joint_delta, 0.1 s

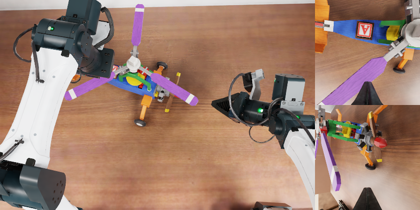R joints -5 75 42 -23 -52 26, 301 -140 173, 42 76 -49, 0 -54 -84, 0. L joints -13 103 107 -78 -1 0, 379 162 245, 28 -6 -96, -22 -98 0, 0. Camera 24 20 904, 36 0 -93, -3 -100 -1

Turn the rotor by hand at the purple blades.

L516527498520503505500
